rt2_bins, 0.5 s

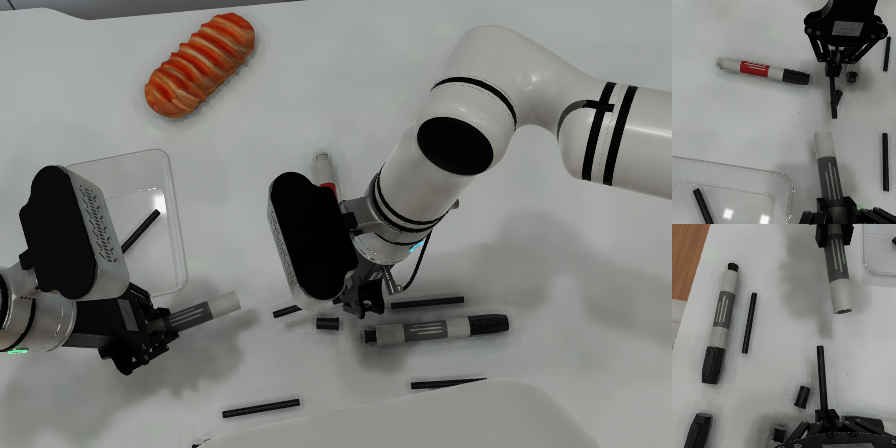R 308 -7 52, -5 25 -97, 98 20 0, 6. L 287 165 78, 11 -42 -90, -96 -29 2, 18. Camera 97 22 774, 36 -4 -93, -11 -99 0

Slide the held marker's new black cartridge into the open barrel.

0 129 126 128 128 128 129 255 125 117 117 119 124 117 255
